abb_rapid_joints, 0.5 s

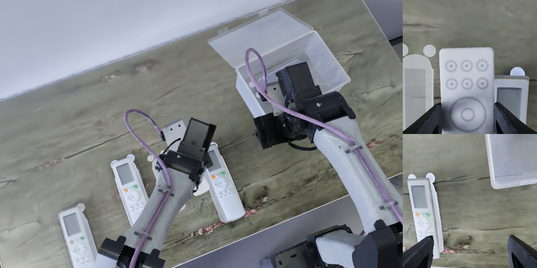R joints -3 81 67 -62 -8 2, 289 -222 175, 25 12 -96, -5 -99 -14, 64. L joints -42 107 72 -35 -10 -44, 327 -25 84, 36 -9 -93, 4 -99 11, 42. Camera 72 38 1047, 29 -12 -95, -37 -93 0
T_ROB_R: MoveAbsJ [-3.2,80.6,66.5,-61.8,-7.9,1.9], vmax, fine, tool0;
T_ROB_R: g_MoveTo 64.3;
T_ROB_L: MoveAbsJ [-42.1,107.3,72.2,-35.4,-10.1,-43.8], vmax, fine, tool0;
T_ROB_L: g_MoveTo 42.3;

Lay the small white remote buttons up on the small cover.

T_ROB_R: MoveAbsJ [-2.9,80.5,65.2,-60.8,0.0,0.3], vmax, fine, tool0;
T_ROB_R: g_MoveTo 65.6;
T_ROB_L: MoveAbsJ [-43.4,111.3,76.5,-41.2,-14.2,-41.7], vmax, fine, tool0;
T_ROB_L: g_MoveTo 36.4;
